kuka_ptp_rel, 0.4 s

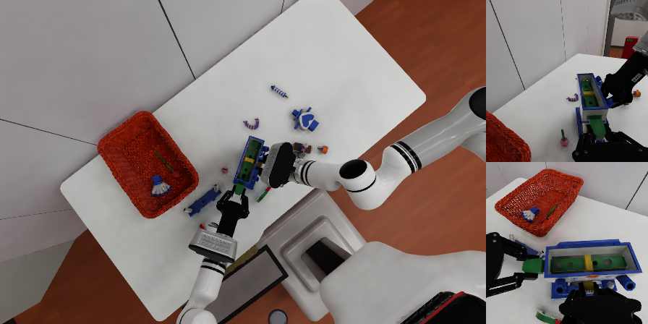R joints 69 94 30 95 42 -58 245, 395 5 114, 43 29 -85, 55 -84 -1, 16. L joints 1 -109 -94 -97 -76 66 -117, 374 103 142, 49 -72 -50, -83 -55 -2, 22. Camera 381 80 825, 8 -6 -100, -61 -79 0

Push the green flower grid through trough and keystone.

R: PTP_REL {A1 -0.04, A2 0.06, A3 0.05, A4 0.00, A5 -0.06, A6 -0.03, A7 -0.05}
R: GRIP(0.0)
L: PTP_REL {A1 -1.12, A2 0.05, A3 1.70, A4 0.38, A5 0.77, A6 -1.88, A7 -1.24}
L: GRIP(0.0)
